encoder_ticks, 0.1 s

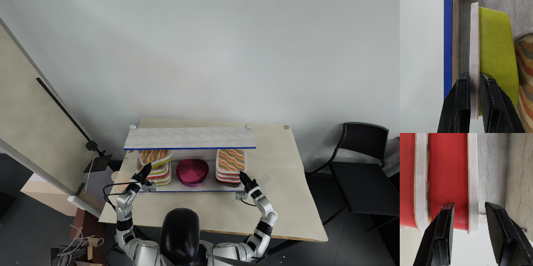R joints -23 -46 -31 17 -39 -56 25, 351 -248 205, 87 50 2, -5 5 100, 29. L joints -28 45 27 -23 26 -14 -46, 344 192 291, 92 -40 0, 0 1 -100, 9. Camera -78 -62 1016, 65 3 -76, 2 -100 -1
1781,1529,1699,2246,1600,1415,2336,29,1732,2556,2360,1789,2339,1891,1521,9

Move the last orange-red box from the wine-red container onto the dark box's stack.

1781,1529,1699,2246,1599,1415,2335,29,1688,2530,2284,1792,2333,1880,1535,0
